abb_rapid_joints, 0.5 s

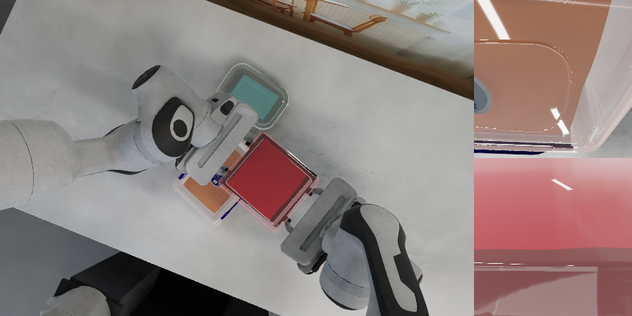R joints -38 15 35 -143 76 136 -101, 463 -147 127, 21 76 -62, 96 -27 0, 68. L joints 36 37 -47 -123 -37 136 -8, 508 15 122, -20 -76 -62, 97 -25 -1, 69. Camera 438 -14 973, 8 4 -100, 40 -92 0
T_ROB_R: MoveAbsJ [-38.0,15.3,34.8,-142.7,76.4,136.4,-101.2], vmax, fine, tool0;
T_ROB_R: g_MoveTo 68.1;
T_ROB_L: MoveAbsJ [35.5,37.0,-47.2,-123.5,-36.8,135.9,-7.6], vmax, fine, tool0;
T_ROB_L: g_MoveTo 68.5;

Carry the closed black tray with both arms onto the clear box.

T_ROB_R: MoveAbsJ [-31.7,13.2,41.5,-146.2,93.8,142.9,-106.0], vmax, fine, tool0;
T_ROB_R: g_MoveTo 68.8;
T_ROB_L: MoveAbsJ [42.2,33.3,-46.4,-126.2,-33.9,128.1,-2.6], vmax, fine, tool0;
T_ROB_L: g_MoveTo 68.8;
